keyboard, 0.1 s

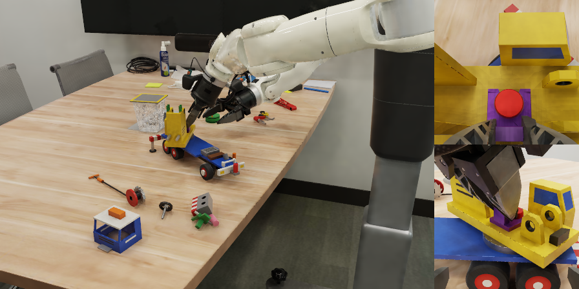R -15 442 1281, -76 25 -60, -62 -1 78, 69. L -88 435 1217, -50 87 6, 14 1 99, 16. Camera 529, 0 38 93, 100 1 0

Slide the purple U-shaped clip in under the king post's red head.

L> a1 z12
